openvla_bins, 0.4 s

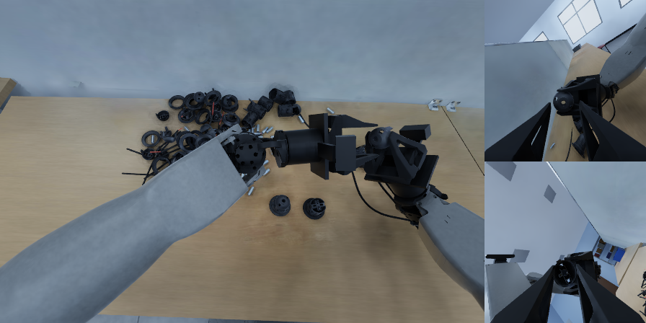R 234 -38 369, -66 -60 -45, -52 -7 85, 35. L 213 -35 367, 100 -9 3, 8 98 17, 47. Base. Head 0 62. Camera 573, -1 -42 -91

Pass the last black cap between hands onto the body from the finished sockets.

128 128 128 128 128 128 67 134 127 128 128 128 128 132 128 128 128 128 128
